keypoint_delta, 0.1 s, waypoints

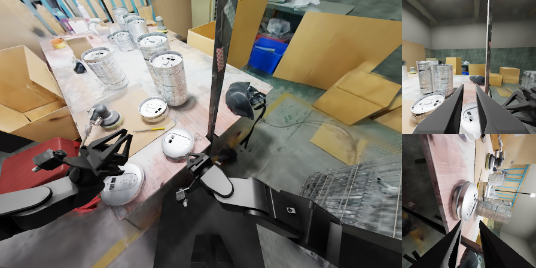R -43 386 130, -60 42 68, -29 -91 31, 32. L -206 256 150, 61 -29 74, 77 0 -64, 23. Base. Camera 461, -1 86 51, 100 1 0

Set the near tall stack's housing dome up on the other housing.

done
